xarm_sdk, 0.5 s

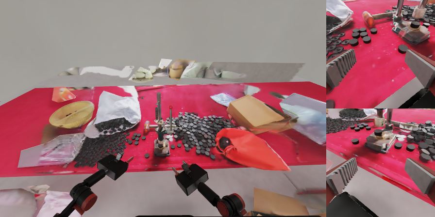R 429 -93 98, 76 44 -47, 50 -86 0, 70. L 497 241 95, 78 -41 -47, -46 -89 0, 70. Base. Camera 104 -2 783, 80 0 -60, 0 -100 -1
right.set_servo_cartesian([429.3, -93.0, 97.9, -179.8, -61.7, 30.1])
right.set_gripper_position(850)
left.set_servo_cartesian([497.5, 241.1, 94.7, 179.4, -61.9, -27.1])
left.set_gripper_position(850)
base.move(0.0, 0.0, 0.0)

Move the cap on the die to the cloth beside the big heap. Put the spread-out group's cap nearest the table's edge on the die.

right.set_servo_cartesian([429.1, -92.9, 97.9, -179.6, -61.8, 30.0])
left.set_servo_cartesian([497.4, 241.0, 94.7, 179.4, -61.8, -27.1])
base.move(25.0, 0.2, 0.0)
